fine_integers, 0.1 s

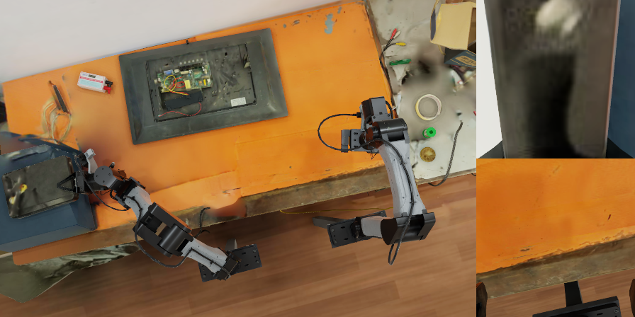R 270 -257 177, 0 0 -100, -28 -96 -1, 98. L 379 670 135, 14 99 -8, -7 -7 -99, 37. Camera 185 155 1408, 11 -3 -99, -25 -97 0
26983,-25696,17668,-31049,4460,-37,9820,37891,67005,13499,-16434,1725,-626,3739

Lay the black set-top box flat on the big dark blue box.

26984,-25697,17669,-31049,4459,-58,9809,38309,66873,13697,-16406,1820,-809,0
